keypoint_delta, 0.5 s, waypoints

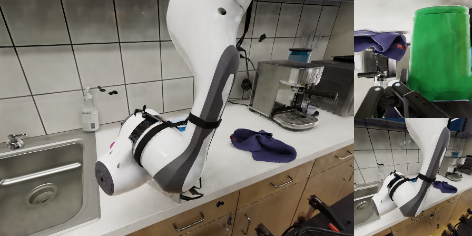R 55 352 521, 57 31 76, -80 0 60, 79. Camera 451, 0 43 90, 100 1 0

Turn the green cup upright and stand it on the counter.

R490517484496499503503500498
